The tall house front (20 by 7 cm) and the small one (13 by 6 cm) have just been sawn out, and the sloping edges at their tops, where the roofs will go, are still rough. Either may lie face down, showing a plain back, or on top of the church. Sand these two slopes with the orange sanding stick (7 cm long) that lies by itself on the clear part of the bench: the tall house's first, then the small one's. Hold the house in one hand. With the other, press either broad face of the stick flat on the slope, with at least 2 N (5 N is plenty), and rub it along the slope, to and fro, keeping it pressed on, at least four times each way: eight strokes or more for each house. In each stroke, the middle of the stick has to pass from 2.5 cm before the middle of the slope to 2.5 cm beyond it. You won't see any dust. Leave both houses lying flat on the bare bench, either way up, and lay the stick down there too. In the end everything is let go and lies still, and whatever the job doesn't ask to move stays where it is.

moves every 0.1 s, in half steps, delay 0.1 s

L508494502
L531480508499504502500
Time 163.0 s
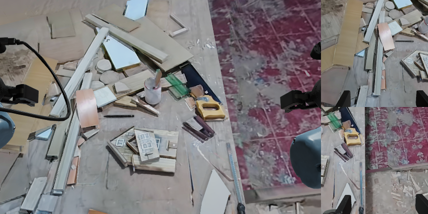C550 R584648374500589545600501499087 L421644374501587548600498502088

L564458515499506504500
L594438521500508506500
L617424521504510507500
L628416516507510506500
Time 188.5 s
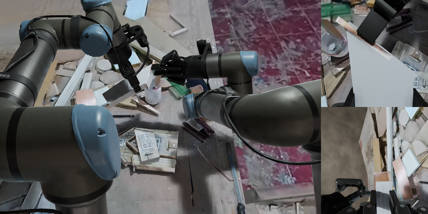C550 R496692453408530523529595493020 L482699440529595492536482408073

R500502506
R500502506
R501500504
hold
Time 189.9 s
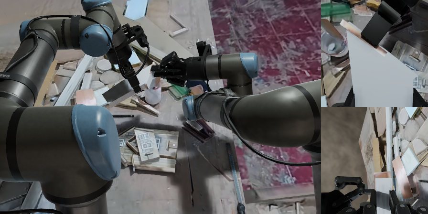C550 R495692451408530524529595493020 L482699440529595492536481409073

R493498481
R493498481
R492498483
R492498483
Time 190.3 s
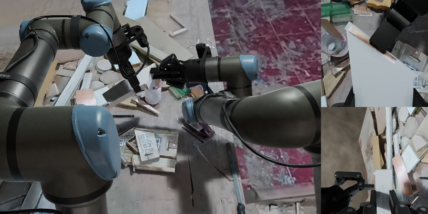C550 R494692448408530524529595493020 L482699440529595492536481408073

R492498483
R493498481
R492498483
R492498483
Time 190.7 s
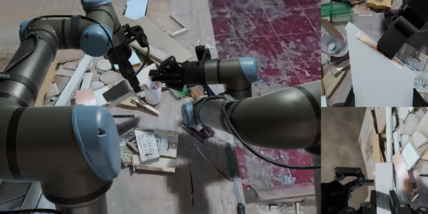C550 R494692446408530524529595493020 L482699440529595492536481408073

R492500485
R492500485
R493498486
R493498486
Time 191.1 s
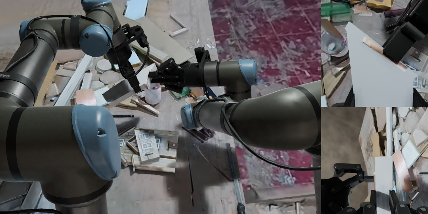C550 R493692444408530524529595493020 L482699440529595492536481408073

R495498488
R494498490
R494498490
R494498490
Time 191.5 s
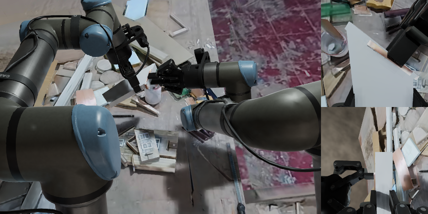C550 R493692443408530524529595493020 L482699440529595492536481408073

R494500490
R494500490
R494498490
R494498490
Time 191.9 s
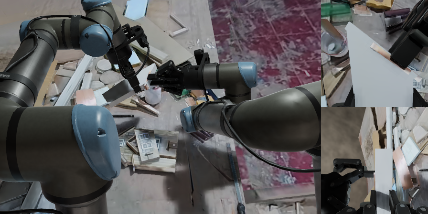C550 R493692441408530524529595493020 L482699440529595492536481408073

R494498490
R494498490
R494498492
R494498492
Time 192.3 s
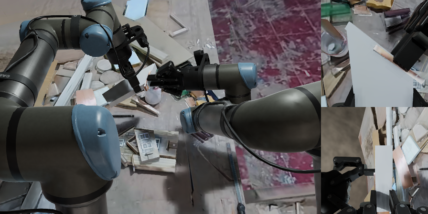C550 R493692441408530524529595493020 L482699440529595492536481408073

R494498492
R494498492
R495498495
R495500495
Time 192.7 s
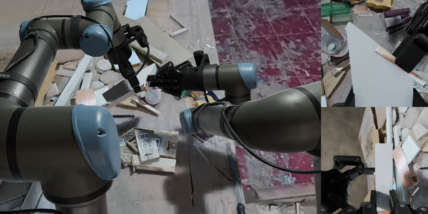C550 R492692440408530524529595493020 L482699440529595492536481408072

R495500495
R495498495
R495498497
R497498497
R497498497
R497498497
R497498497
R497498497
R497498497
R497498497
R498500499
R499500504499500502490
R500500506
R502502509
R503502511
R503502511
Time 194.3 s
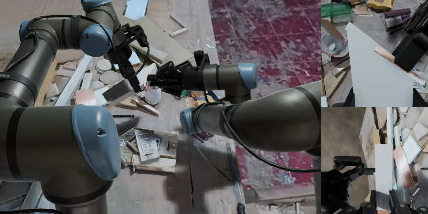C550 R493692441407530524529596492020 L482699440529595492536482408073

R503502511
R501502511
R503502513
R503502511
